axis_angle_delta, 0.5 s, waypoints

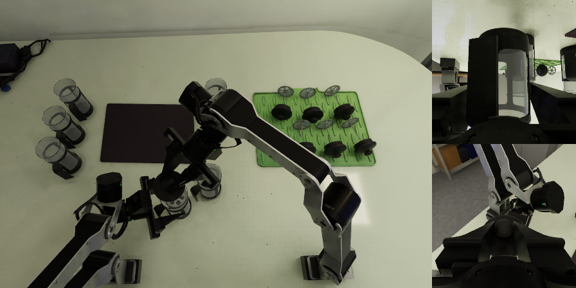R 173 114 296, -55 67 -50, 78 63 -1, 26. L 173 116 120, 24 -87 -43, 96 26 0, 68. Camera -4 6 867, 42 0 -91, -2 -100 -1

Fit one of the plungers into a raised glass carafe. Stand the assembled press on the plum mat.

right position: 0.0 -0.1 -6.6; rotation: 0.71 -0.70 -0.01 0.5; gripper: 0.0
left position: 0.0 0.0 0.0; gripper: 2.7
